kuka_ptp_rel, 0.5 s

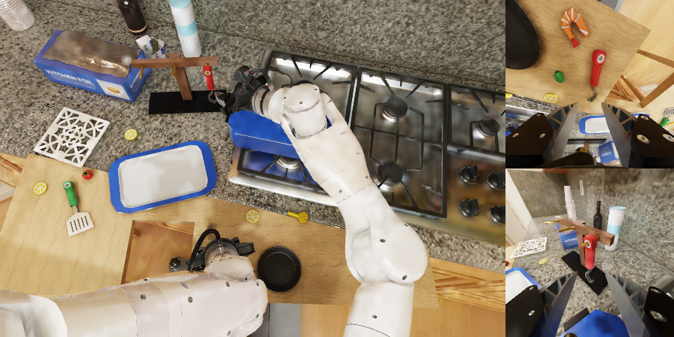R joints -12 -68 22 -56 61 35 23, 697 48 160, 55 68 -48, 77 -64 -3, 49. L joints -71 -94 38 -129 -48 18 -46, 302 36 86, 40 23 -89, -33 94 9, 38. Camera 174 -56 849, 40 2 -92, 5 -100 0

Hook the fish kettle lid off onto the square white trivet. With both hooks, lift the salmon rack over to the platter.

R: GRIP(48.3)
L: PTP_REL {A1 1.78, A2 -3.90, A3 -1.63, A4 2.64, A5 0.99, A6 -4.67, A7 -4.28}
L: GRIP(37.6)
